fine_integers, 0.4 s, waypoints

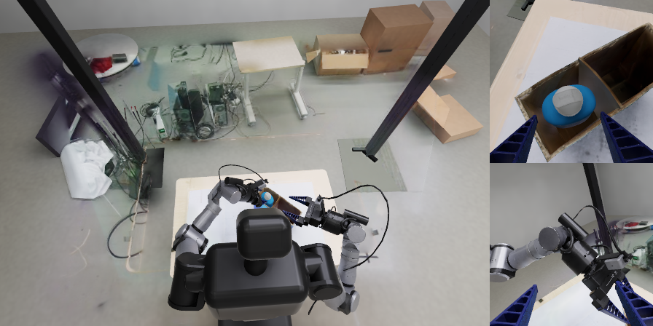R 282 -175 439, 50 87 0, 84 -49 -23, 85. L 435 -98 209, 22 -69 -69, -95 -30 0, 70. Camera -143 38 1479, 53 -3 -85, -7 -100 0
28223,-17480,43860,-16249,-6976,-14177,8475,43486,-9785,20927,20351,-14944,8696,6997

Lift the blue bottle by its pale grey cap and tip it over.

28227,-17502,43827,-16367,-6925,-14153,8424,44351,-12184,18334,20461,-14834,8689,6972
